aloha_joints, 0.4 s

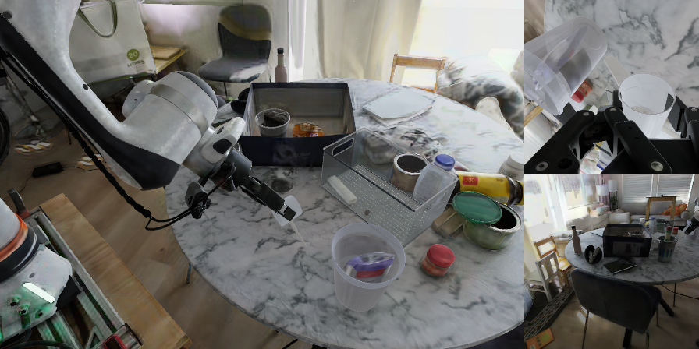R joints -22 7 -12 -145 -128 155 102, 415 -320 111, 34 -65 -68, 33 76 -57, 46. Camera 115 -583 577, 51 54 -67, 68 -73 -7
[-0.392, 0.122, -0.202, -2.525, -2.238, 2.712, 1.772, 0.52]

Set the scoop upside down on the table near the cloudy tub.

[-0.493, 0.370, -0.159, -2.201, -2.080, 2.831, 2.412, 0.06]
